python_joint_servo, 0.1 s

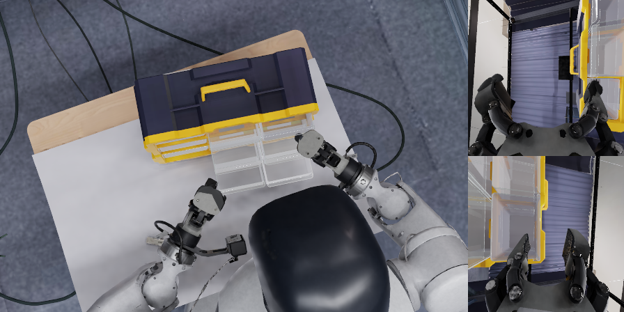R joints -116 -60 80 -109 -170 33 -12, 341 -145 303, 79 59 18, -26 4 97, 56. L joints 59 -26 -5 -121 167 35 -34, 303 67 379, 64 -74 20, 26 -4 -97, 119. Camera 126 90 1815, 15 -5 -99, -34 -94 0
right.servo_j([-2.017, -1.041, 1.399, -1.904, -2.960, 0.578, -0.211])
right.gripper.move(0.056)
left.servo_j([1.022, -0.462, -0.081, -2.119, 2.910, 0.606, -0.593])
left.gripper.move(0.119)

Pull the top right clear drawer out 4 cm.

right.servo_j([-2.089, -1.019, 1.393, -1.943, -2.994, 0.606, -0.172])
right.gripper.move(0.055)
left.gripper.move(0.120)
